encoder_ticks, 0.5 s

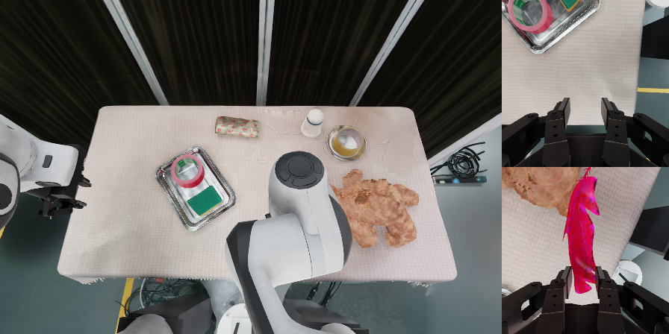R joints -3 -25 32 -161 17 131 36, 291 -101 165, -12 -6 -99, -91 -40 13, 27. L joints 9 -34 9 -154 7 120 57, 335 365 273, 0 1 -100, -100 -2 0, 38. Camera 188 -22 846, 36 2 -93, 4 -100 -1
2016,1767,2417,219,2240,3533,2454,27,2148,1657,2156,291,2123,3419,2699,38

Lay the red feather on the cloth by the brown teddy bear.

1966,1865,2480,96,2282,3744,2608,15,2148,1657,2156,291,2123,3419,2699,38
